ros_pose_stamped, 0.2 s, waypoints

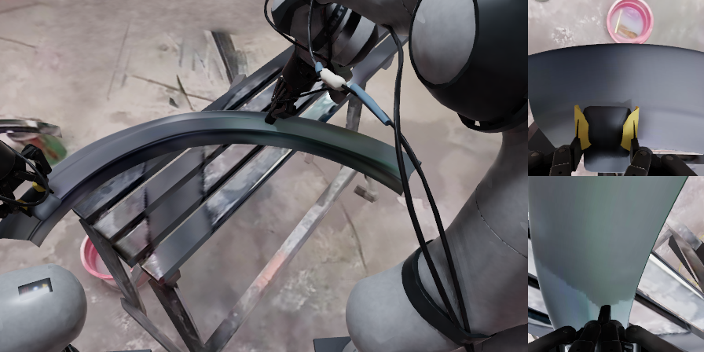R 519 -108 1005, -5 44 -90, -100 0 6, 0. L 304 357 1001, 10 -16 -98, 81 -56 17, 52. Camera -132 -25 1602, 62 -7 -78, -7 -100 4
right_pose: {position: {x: 0.5185, y: -0.1085, z: 1.0050}, orientation: {x: -0.685, y: 0.693, z: 0.179, w: 0.138}}
right_gripper: {position: 0.0000}
left_pose: {position: {x: 0.3037, y: 0.3571, z: 1.0014}, orientation: {x: 0.884, y: 0.458, z: 0.006, w: 0.092}}
left_gripper: {position: 0.0516}

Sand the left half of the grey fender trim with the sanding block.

right_pose: {position: {x: 0.5122, y: -0.1151, z: 0.9882}, orientation: {x: -0.694, y: 0.686, z: 0.179, w: 0.126}}
right_gripper: {position: 0.0001}
left_pose: {position: {x: 0.3090, y: 0.3958, z: 0.9946}, orientation: {x: 0.856, y: 0.486, z: -0.074, w: 0.160}}
left_gripper: {position: 0.0107}
